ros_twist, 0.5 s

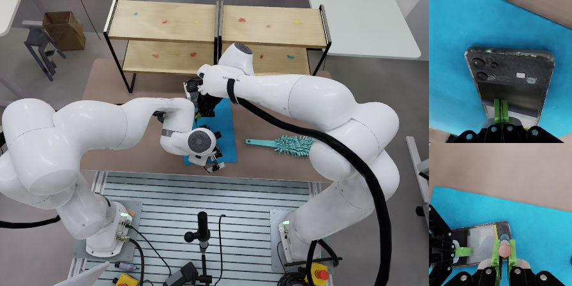R 391 48 116, -21 47 -85, 94 35 -4, 10. L 320 3 26, 44 -5 -90, -42 87 -26, 0. Camera -170 -28 1041, 43 0 -90, 4 -100 2

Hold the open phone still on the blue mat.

right_twist: {linear: {x: 0.033, y: -0.060, z: -0.038}, angular: {x: -0.01, y: 0.00, z: 0.01}}
right_gripper: {position: 0.000}
left_twist: {linear: {x: 0.000, y: 0.000, z: 0.000}, angular: {x: 0.00, y: 0.00, z: 0.00}}
left_gripper: {position: 0.000}
